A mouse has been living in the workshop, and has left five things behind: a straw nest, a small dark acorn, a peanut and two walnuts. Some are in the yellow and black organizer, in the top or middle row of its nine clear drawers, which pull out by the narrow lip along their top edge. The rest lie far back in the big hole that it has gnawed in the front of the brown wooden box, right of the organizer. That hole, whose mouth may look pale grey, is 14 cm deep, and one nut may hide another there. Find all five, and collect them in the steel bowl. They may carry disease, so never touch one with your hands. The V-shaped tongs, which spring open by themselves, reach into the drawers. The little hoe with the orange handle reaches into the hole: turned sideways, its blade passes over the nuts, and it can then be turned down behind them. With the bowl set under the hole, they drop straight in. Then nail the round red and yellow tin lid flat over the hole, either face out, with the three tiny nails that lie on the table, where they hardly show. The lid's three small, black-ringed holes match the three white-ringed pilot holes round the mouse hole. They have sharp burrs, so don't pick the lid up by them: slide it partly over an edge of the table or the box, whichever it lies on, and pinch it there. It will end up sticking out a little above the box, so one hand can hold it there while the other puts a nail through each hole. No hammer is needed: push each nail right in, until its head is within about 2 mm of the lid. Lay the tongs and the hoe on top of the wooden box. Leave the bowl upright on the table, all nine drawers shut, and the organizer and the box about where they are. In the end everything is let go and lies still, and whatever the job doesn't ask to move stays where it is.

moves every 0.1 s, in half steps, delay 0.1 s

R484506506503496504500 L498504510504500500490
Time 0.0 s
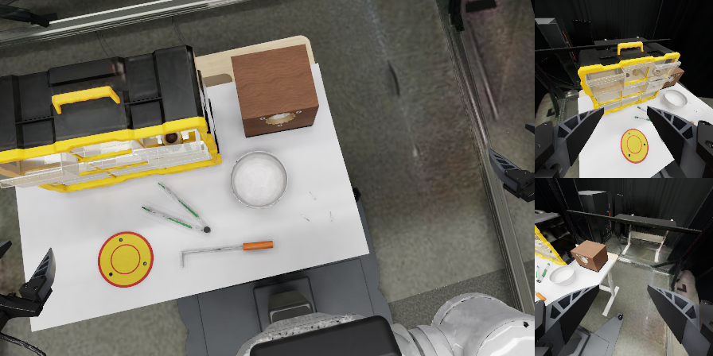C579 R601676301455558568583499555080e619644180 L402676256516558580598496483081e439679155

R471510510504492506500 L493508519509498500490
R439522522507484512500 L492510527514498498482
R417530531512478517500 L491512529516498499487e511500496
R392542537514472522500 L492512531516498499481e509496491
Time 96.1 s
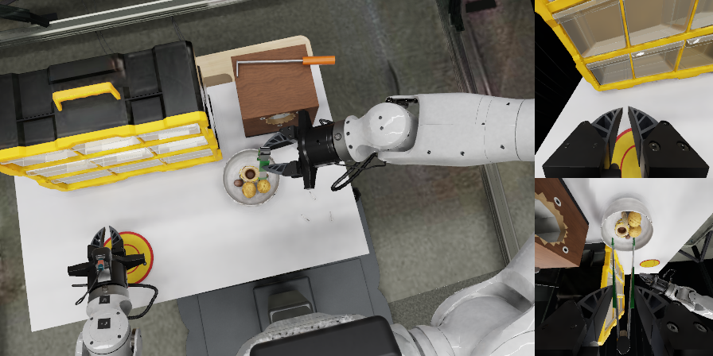C579 R495706300418558495507500400031e603616283 L409741268473559576596519520020e437668147

L506530520464494468507
L501524521470496475500
L499524515479496483500
L499520517491498491500
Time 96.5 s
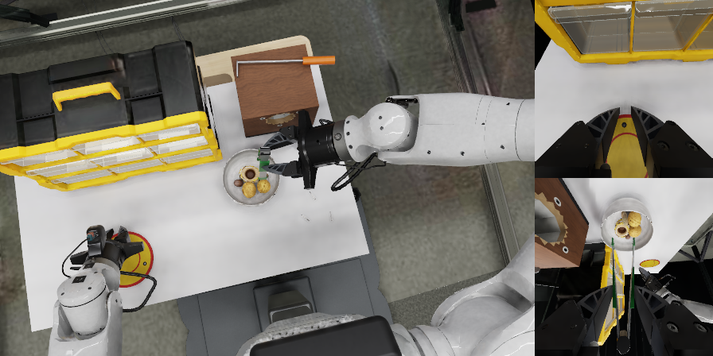C579 R495706300418558495507500400031e603616283 L411749269486583554598502521028e431675156

L504524506495500496500
L503526504e480494508
L502518501e480488506
L501512498
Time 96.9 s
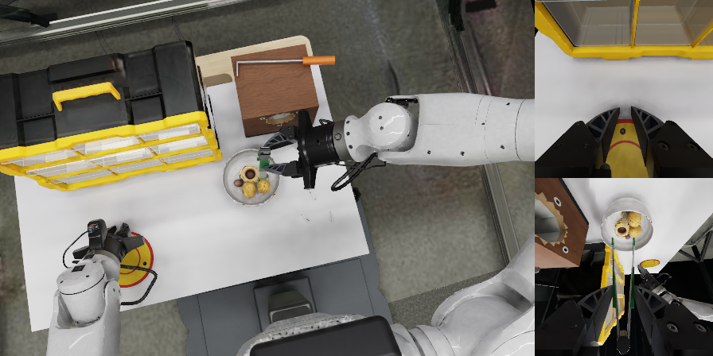C579 R495706300418558495507500400031e603616283 L410754270488585552598500522028e429677160

L503508499
L503508499
Le488492503
Le488492501
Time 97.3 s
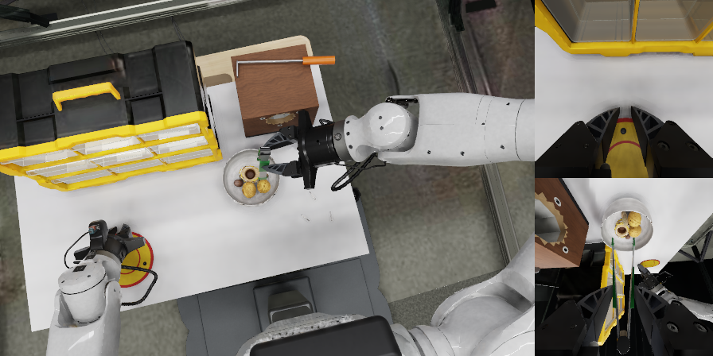C579 R495706300418558495507500400031e603616283 L410755270488585552598500522028e427676161

hold
L503502499
hold
L503502499
L503502499
L503502499
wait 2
R506486501500500500490 L503500493
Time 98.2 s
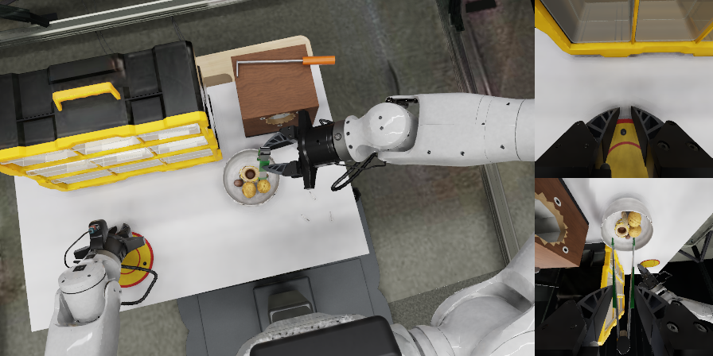C579 R495706300418558495507500400031e604615282 L410755270488585552598500522028e426675160

R510472502 L504500486
R512454521498514504472 L502500481
R514444535495526506475 L503500479
R511438565490552513482 L504500473
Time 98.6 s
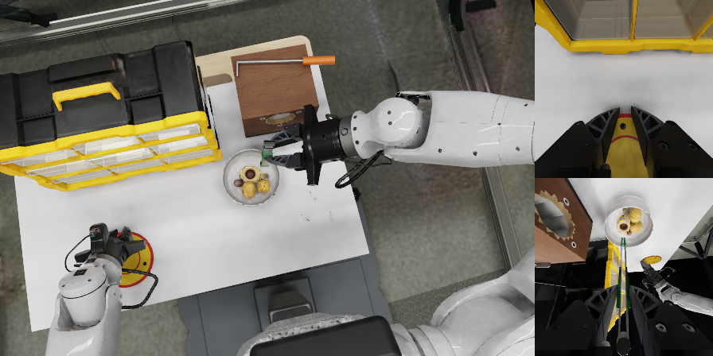C579 R497699303418557499500499400019e608614279 L411755268488585552598500522029e426673159

R506438589488574516482 L506500468e498472477
R507442596484582519482 L506502463e498470477
R508444599484586519490 L507502461
R511460594470584517490 L508502464
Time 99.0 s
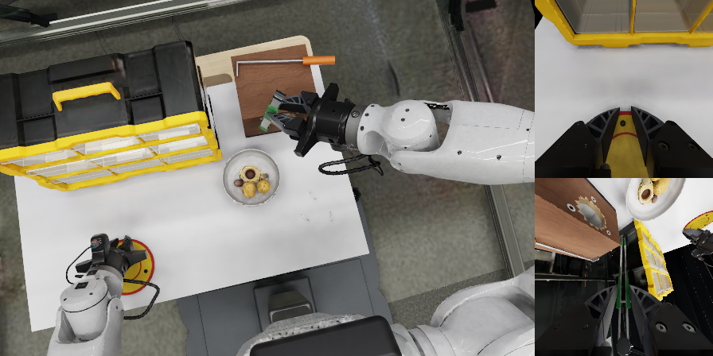C579 R501686326426548546440483421018e613615275 L412755261488585552598500522029e427669154

R505472582457578517490 L507500466
R507480583455578516490 L507500466
R509484584456578514490 L506502463
R519498562450574516490 L506502463
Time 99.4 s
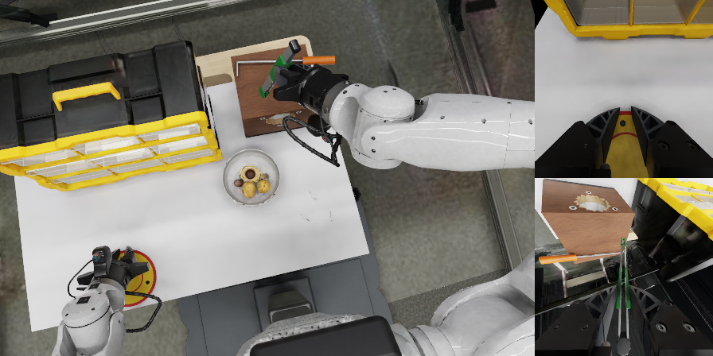C579 R505683343454562564413456480018e606615280 L414755255488585552598500521029e429664150

R528506544448572517490 L506502463
R545534504440566520490 L506502468
R551552471437558526490 L505500471
R539564479428552530490 L503486484
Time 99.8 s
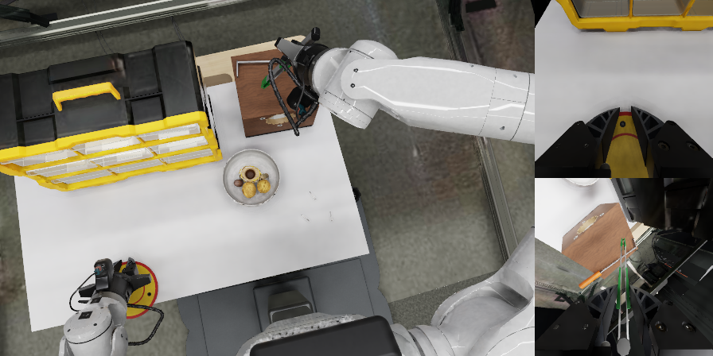C579 R512688345471580552422449537018e601617285 L415755250489585552598500522029e430661146

R516560499426546536490 L501472494
R496556518427544538490 L500466496508496493500
R486558520427542538490 L501470489513494486500
R477554516438536533490 L502476472523490471500
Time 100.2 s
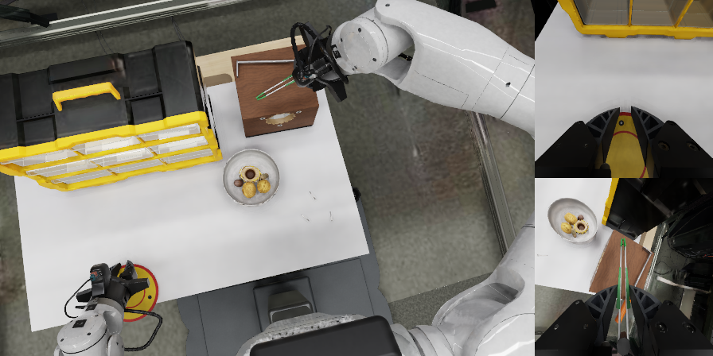C579 R513702344456589509459471587018e600628287 L416750248492583555597494523029e434656142

R474552508444532529490 L504476464533484458500e561478465
R474544499454524522490 L496486443536480453500e573492468
R482540500463520518490 L498482444540478448500
R486542498481510511490 L500488440540478448500
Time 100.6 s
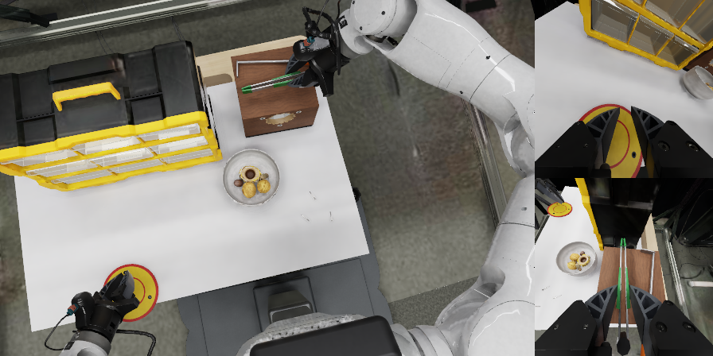C579 R509710344442581491478496597018e594636290 L419745242510566575587458525029e443654138

R494554499 L502492444540478448500
R495542497 L518500433534464452500e577534497
R499530497 L526506422525452457500e610526492
R498514499 L545516410521442457500
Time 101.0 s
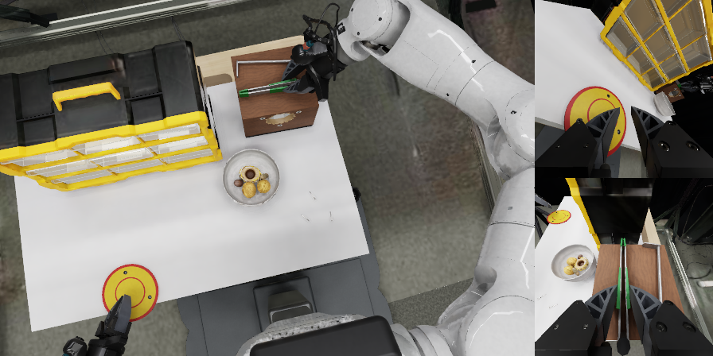C579 R508718344439578489481500598018e591641291 L422742229512538592560424524029e454657137

R499508497 L550526404517440459500
R499508497499500497536 L543534423521440461500
R499508497499500497536 L526536446525442465500
R500506496498498499527 L504534482534446474500
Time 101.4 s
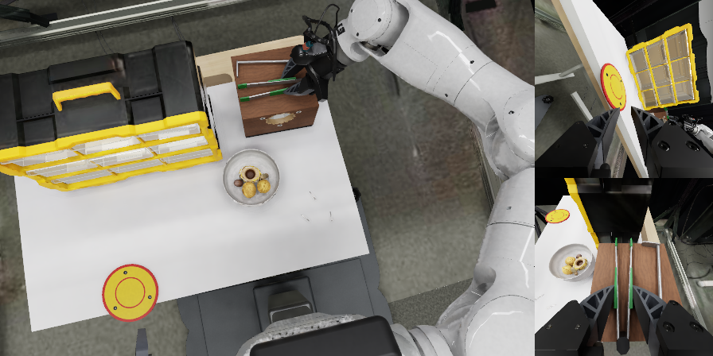C579 R508719344439579489481499598046e590642291 L430748211476522595519405526029e477663140

R499506497498498499507 L489534504538448480500e551584566
R501490498 L485530517535458486500e535578565
R502474496 L482526518529464490500
R510452494 L485518513519476493500
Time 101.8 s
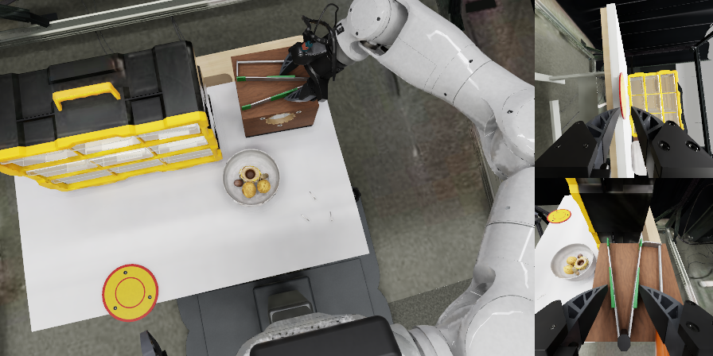C579 R508718344440579488480500598053e591641291 L428753212452505587503400508029e485674149

R515440487500502500500 L492512512513484495500
R527456457504524506491 L492504503505492498500
R539476428505542513491 L496502503
R552504394502548514486 L496498498
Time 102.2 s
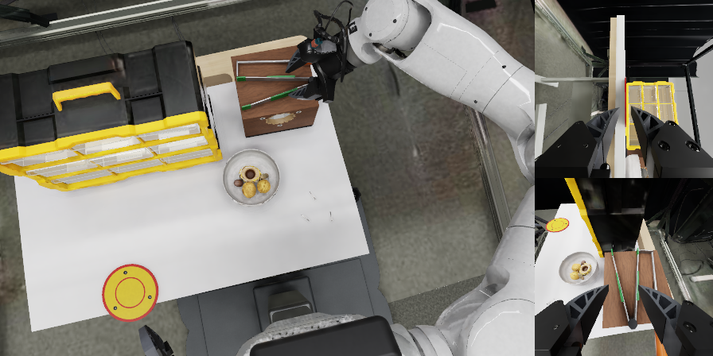C579 R512708339436577498493497600047e603638284 L427756214444500583500400500029e486680154

R550516384503550512490
R548538381503548512491
R542550387502548514495
R539568386500548513495
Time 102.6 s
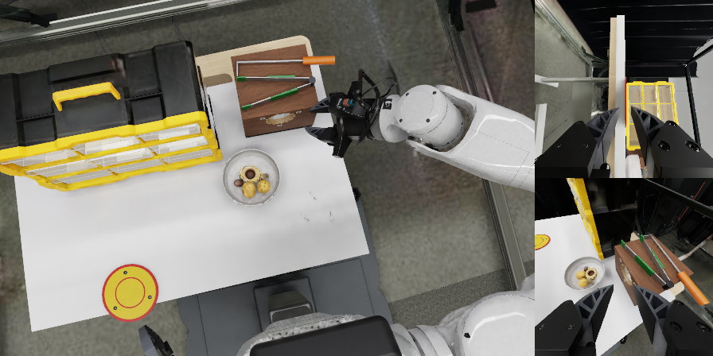C579 R522714317433568530536494593032e626639261 L427755214444500583500400500029e486679154

R537574389501546512500
R533580389498546513494 Le489500495
R529582392498548513495 Le487500494
R520586397496534509500
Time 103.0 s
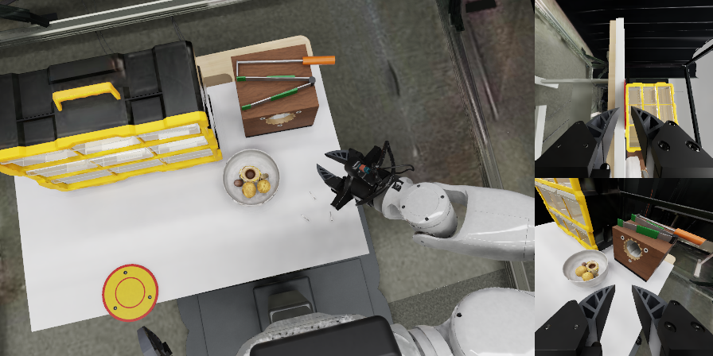C579 R530728299443559557568495573026e630643252 L427755213443500582500400500029e485679154

R509586402495522506500
R505576429498518504500
R498568439498512504500
R497546459498508504500
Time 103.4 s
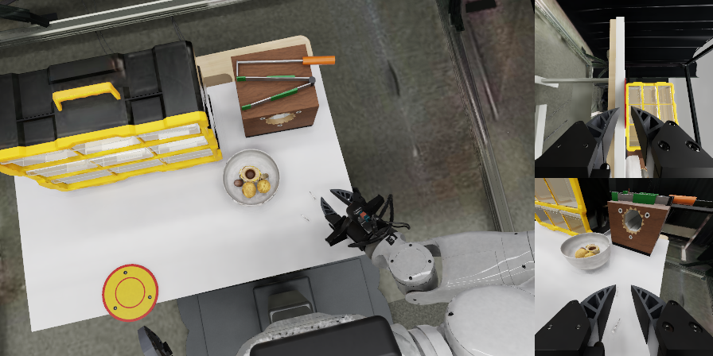C579 R532742284450557565579499562026e625653256 L427755213443500582500400501029e485679154

R497534470497506501500
R496516485
R495506491
hold
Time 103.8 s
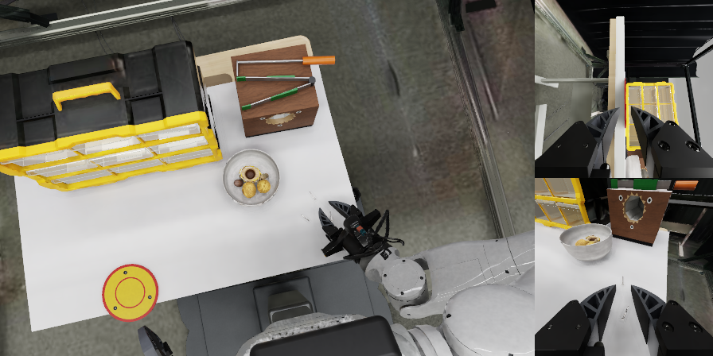C579 R532746281451558566580500560026e622659258 L427755213444500583500400501029e485679154

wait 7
R493510510 L494500508
R487518518 L490502517
R477522534502502501492 L484500525
R472526540502502501492 L479500530
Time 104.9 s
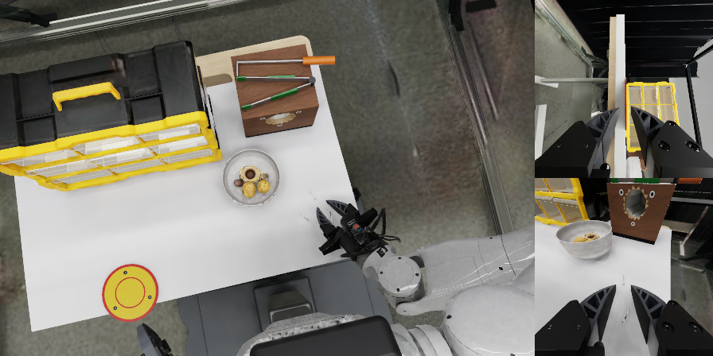C579 R530749282452558565580500559024e621661259 L426756215444501583500400501029e484679154

R476522533502500501494 L481500526
R484518525 L483500521
R492512516 L490500513502498501472
R495506511 L494498504502498501472
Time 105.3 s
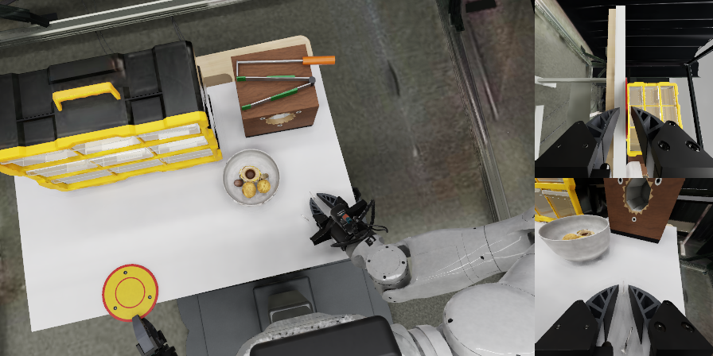C579 R527754287452558566581500559017e616665262 L423756220444500583500400500022e484681155

R497504505 L497500501500500500486
R498504504
R499504502
R499504502
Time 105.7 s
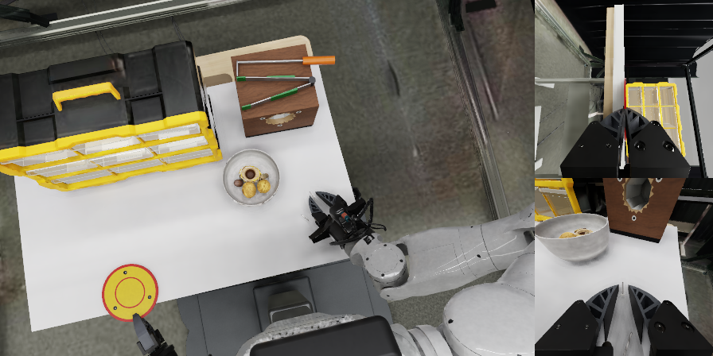C579 R526755288452558566581500559017e616665262 L422755221443499582500400500003e483681155

hold
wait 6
R500502500
R500504500
R500504500
